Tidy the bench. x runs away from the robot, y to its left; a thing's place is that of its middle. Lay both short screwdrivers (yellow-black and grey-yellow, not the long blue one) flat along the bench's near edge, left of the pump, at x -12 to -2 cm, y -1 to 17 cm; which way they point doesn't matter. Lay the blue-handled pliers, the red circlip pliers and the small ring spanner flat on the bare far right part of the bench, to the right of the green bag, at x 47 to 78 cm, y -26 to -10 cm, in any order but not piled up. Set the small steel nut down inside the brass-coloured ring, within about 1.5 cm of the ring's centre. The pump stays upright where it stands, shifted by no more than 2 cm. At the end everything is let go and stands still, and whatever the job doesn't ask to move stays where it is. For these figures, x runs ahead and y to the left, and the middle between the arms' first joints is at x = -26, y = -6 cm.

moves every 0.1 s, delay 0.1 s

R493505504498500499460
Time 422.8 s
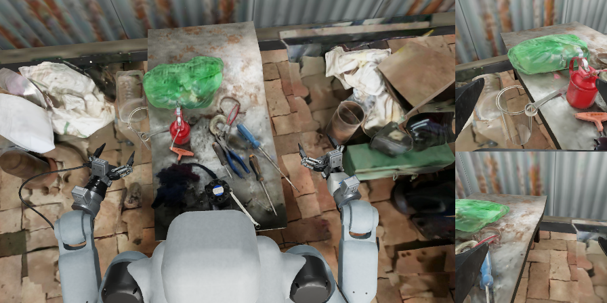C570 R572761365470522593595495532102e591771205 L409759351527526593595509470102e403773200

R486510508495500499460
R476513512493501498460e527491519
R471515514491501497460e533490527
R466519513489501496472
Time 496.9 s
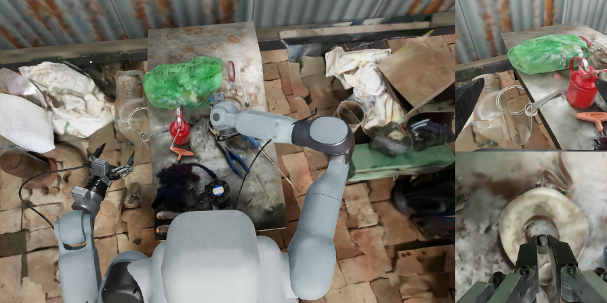C570 R496821397494593536597498522011e573707334 L409759351527526593595509470101e403773200

R497505500
R498503499e501507500
Re502506500
hold
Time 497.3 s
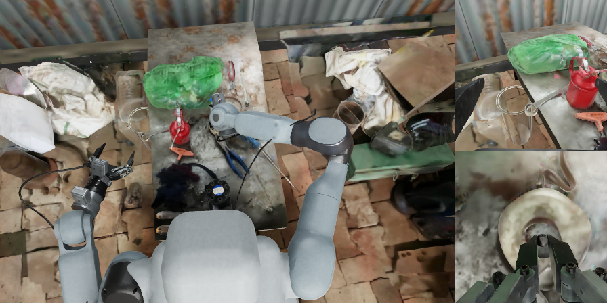C570 R496822397494593536597498523011e573709334 L409759351527526593595509470101e403773200

hold
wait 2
R500500500500500500522
R500500500500500500522
R500499500500500500518
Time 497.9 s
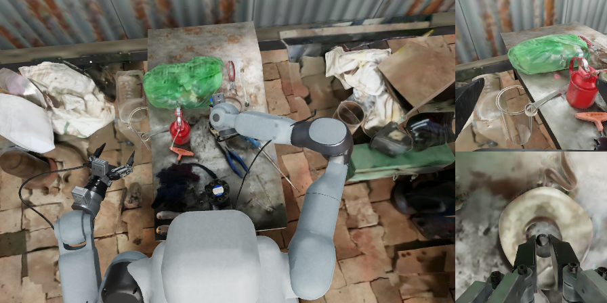C570 R496823397493593536597498523020e573709334 L409759351527526593595509470101e403773200

R500499500500500500505
R500486497
R500472495
R499469490503496501500e519493493
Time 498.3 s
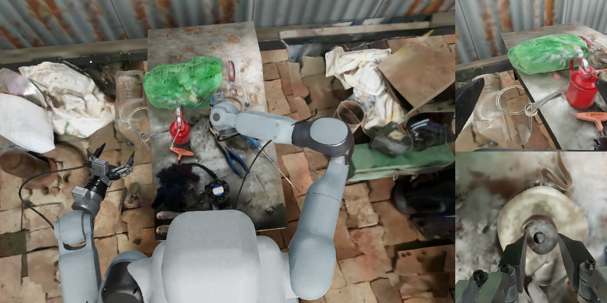C570 R496819397494593535598498522032e575708333 L409759351527526593595509470101e403773200

R500475484505493502500e525496490
R502488470505490503500
R502492464507487503500
R502498472504491501500
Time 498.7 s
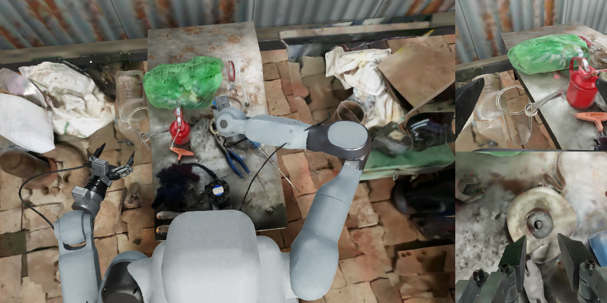C570 R498810392488590543595498531032e584705329 L409759351527526593595509470101e403773200

R501503473503492502500
R501503477505492503500
R504507473504492502500
R500506480502494501500
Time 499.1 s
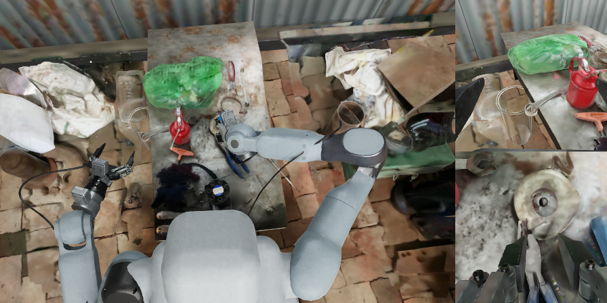C570 R499810384480586547591498542032e593705324 L409759351527526593595509470101e403773200

R500504484501496501500
R501503487502497502500
R501504486501497502500e511508492
R501505486500497501500
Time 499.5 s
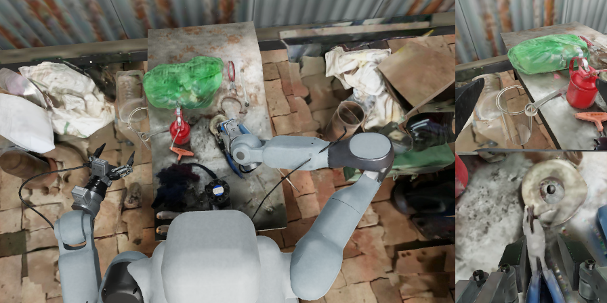C570 R499811379476584549588497547032e597706322 L409759351527526593595509470101e403773200

R499503489501497501500
R499502490
R501503490500498501500
R501503490
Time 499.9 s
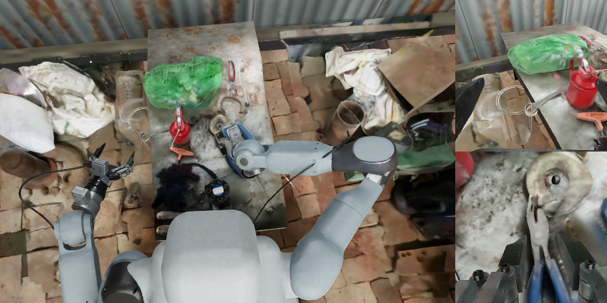C570 R499812376474583550587498550032e600708320 L409759351527526593595509470101e403773200

R501503493
R499502495
R500501498
R500501498
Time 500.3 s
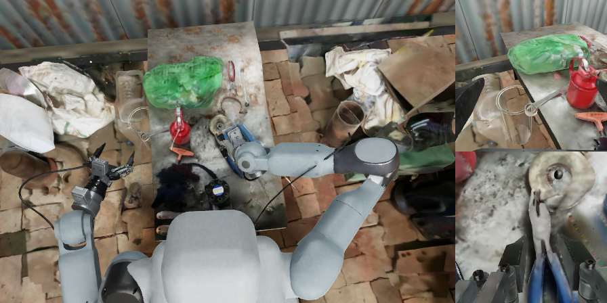C570 R500812374473583549586498550032e601709319 L409759351527526593595509470101e403773200

R500501498
R499501498
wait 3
R500508500500498500500
R501515501500496500500
R503514501
R503512502
R501511502
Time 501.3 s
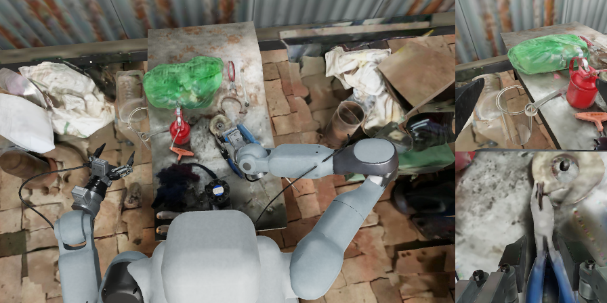C570 R499817374471583548584498554032e601710319 L409759351527526593595509470101e403773200

R500511501
R500509502
R500507502
R500507502e500509499
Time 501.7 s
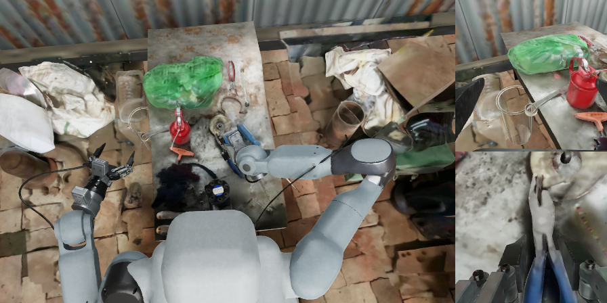C570 R500821374471583548585498553032e600712319 L409759351527526593595509470101e403773200

R500507501e500509499
R500507502
R501504503
R500502502
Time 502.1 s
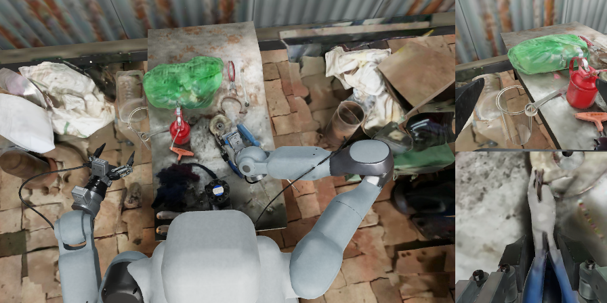C570 R500823374471583548585498553032e600715319 L409759351527526593595509470101e403773200

hold
hold
R500500501501500500468
R500500501501500500468
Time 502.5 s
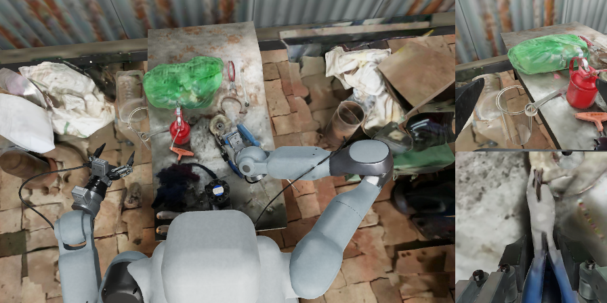C570 R500823374471583549585498553028e600715319 L409759351527526593595509470101e403773200

R500500499500500500477
R500500499500500500478
R500500499500500500478
R500500499500500500478
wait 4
R500496500
R500491500
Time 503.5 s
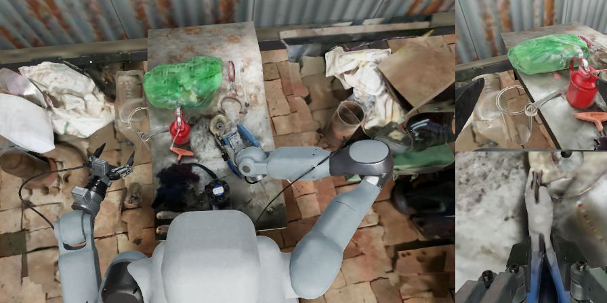C570 R500823374471582549585498553022e600714319 L409759351527526593595509470101e403773200

R501478505
R501466512501501500490
R504463524502504501490
R508467530502505501490e505491495
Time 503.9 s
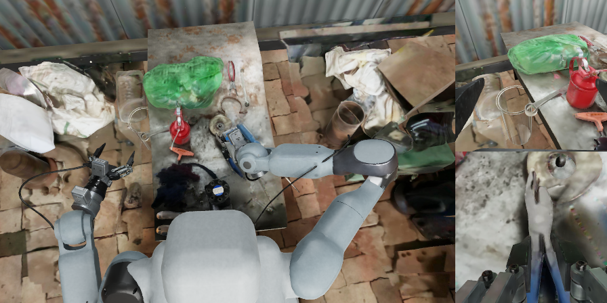C570 R501816375472583548585498552022e601711318 L409759351527526593595509470101e403773200

R514476537502506500490e504495497
R515482541502507500490
R515488541501508500490
R514490540501508501490
